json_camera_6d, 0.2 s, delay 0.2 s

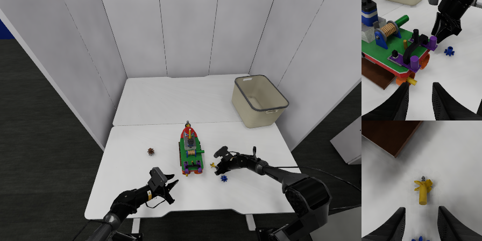R 216 251 900, -32 34 88, 78 -44 45, 35. L -31 267 732, 71 -12 69, 60 61 -52, 25. Camera 929, -3 -65 -76
{"right": {"position": [0.216, 0.251, 0.900], "rotation": [-0.540, -0.833, 0.122, 0.778, -0.439, 0.449], "gripper": 0.035}, "left": {"position": [-0.031, 0.267, 0.732], "rotation": [0.357, -0.783, -0.509, 0.602, 0.609, -0.516], "gripper": 0.025}}

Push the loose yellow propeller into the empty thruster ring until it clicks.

{"right": {"position": [0.213, 0.256, 0.909], "rotation": [-0.536, -0.835, 0.121, 0.782, -0.438, 0.445], "gripper": 0.036}, "left": {"position": [-0.032, 0.267, 0.731], "rotation": [0.357, -0.783, -0.510, 0.601, 0.610, -0.516], "gripper": 0.026}}
